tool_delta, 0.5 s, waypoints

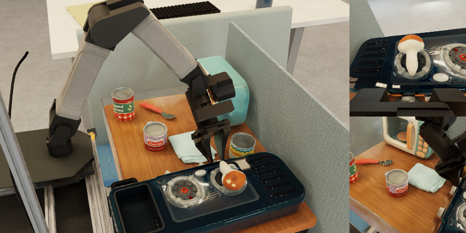R 120 665 658, 33 60 -72, -94 12 -33, 25. Camera 692, 1 62 79, 100 -1 0

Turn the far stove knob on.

R502494497517510527497
